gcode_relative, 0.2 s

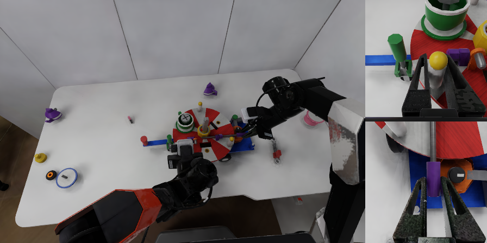R 353 -184 95, -1 52 -85, 100 1 -1, 13. L 323 36 105, 95 1 -33, 2 -100 0, 14. Camera 73 61 688, 51 -5 -86, -9 -100 0

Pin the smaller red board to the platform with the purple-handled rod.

T1 G91 G1 X-0.1 Y4.9 Z0.1 A0.0 B0.0 C0.0 S0.0
T2 G91 G1 X0.0 Y0.0 Z0.0 A0.0 B0.0 C0.0 S0.0
